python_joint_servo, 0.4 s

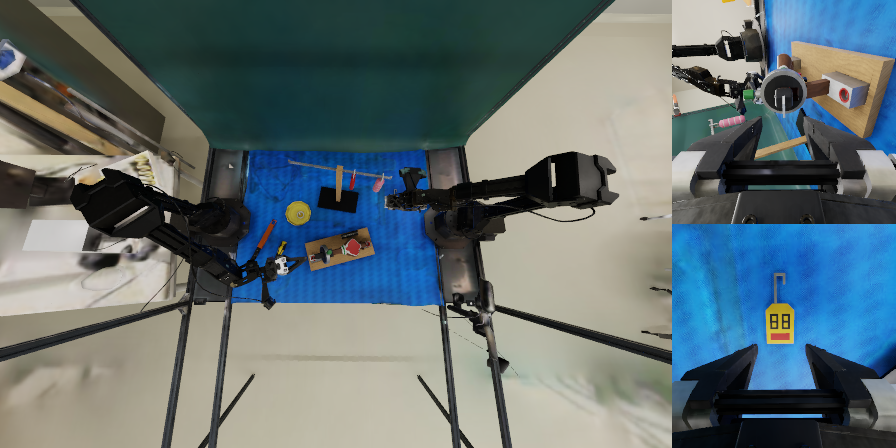R joints -10 -8 57 -19 42 96, 84 -258 39, 22 -3 -98, -4 -100 2, 51. L joints -53 3 50 -86 -61 134, -152 121 144, 25 -91 -34, -3 35 -94, 40. Camera -158 7 802, 20 0 -98, 1 -100 0
right.servo_j([-0.175, -0.138, 0.988, -0.326, 0.733, 1.670])
right.gripper.move(0.051)
left.servo_j([-0.924, 0.049, 0.865, -1.502, -1.062, 2.338])
left.gripper.move(0.040)

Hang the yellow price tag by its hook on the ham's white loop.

right.servo_j([-0.185, -0.068, 1.004, -0.377, 0.653, 1.727])
right.gripper.move(0.052)
left.gripper.move(0.041)
